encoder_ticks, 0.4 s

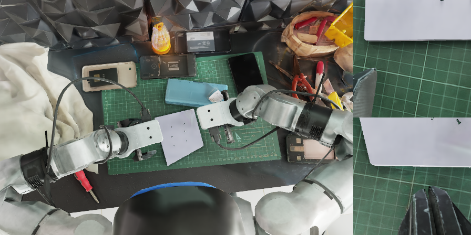R joints -61 -71 75 -20 35 21 45, 211 -92 30, -9 50 -86, 99 15 -2, 0. L joints -61 73 -69 -44 -58 51 -10, 199 63 30, 16 -50 -85, -98 -16 -9, 65. Camera 95 3 685, 22 -3 -98, -11 -99 0
1355,1237,2900,1816,2452,2287,2562,0,1356,2882,1268,1544,1386,2625,1932,65

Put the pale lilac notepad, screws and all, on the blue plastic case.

1355,1237,2901,1816,2452,2287,2562,0,1374,2861,1256,1537,1382,2634,1960,66
